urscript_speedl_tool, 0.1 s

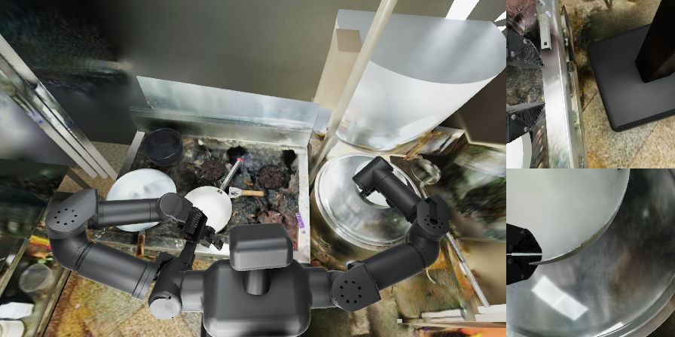R 546 1098 528, 19 97 13, -81 23 -54, 4. L -130 1058 280, 22 97 -7, -94 23 25, 45. Camera 1232, 2 85 52, 100 -3 0

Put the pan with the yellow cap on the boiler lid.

speedl(in_tool([0.018, -0.010, 0.020, 0.00, 0.00, 0.00]), a=5) # right
rq_move(254) # right
speedl(in_tool([0.000, 0.000, 0.000, 0.00, 0.00, 0.00]), a=5) # left
rq_move(146) # left
